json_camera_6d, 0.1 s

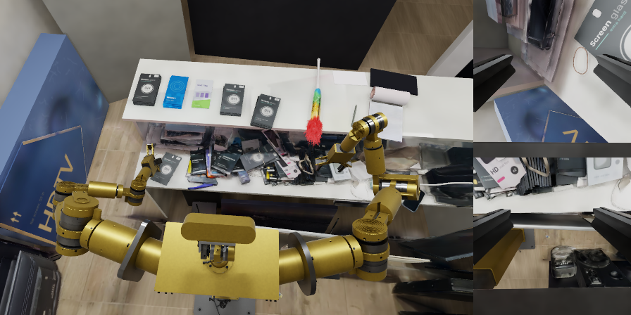R 435 61 1324, -2 43 90, 100 6 -1, 91. L -443 -28 1540, -5 -39 92, 14 91 39, 91. Camera 1464, 2 -45 -89
{"right": {"position": [0.435, 0.061, 1.324], "rotation": [0.062, -0.898, 0.435, 0.998, 0.064, -0.009], "gripper": 0.091}, "left": {"position": [-0.443, -0.028, 1.540], "rotation": [0.988, -0.152, -0.007, 0.143, 0.909, 0.391], "gripper": 0.091}}

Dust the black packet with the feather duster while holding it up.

{"right": {"position": [0.435, 0.061, 1.324], "rotation": [0.061, -0.898, 0.436, 0.998, 0.063, -0.010], "gripper": 0.091}, "left": {"position": [-0.420, -0.002, 1.551], "rotation": [1.000, 0.009, -0.016, -0.002, 0.921, 0.389], "gripper": 0.091}}
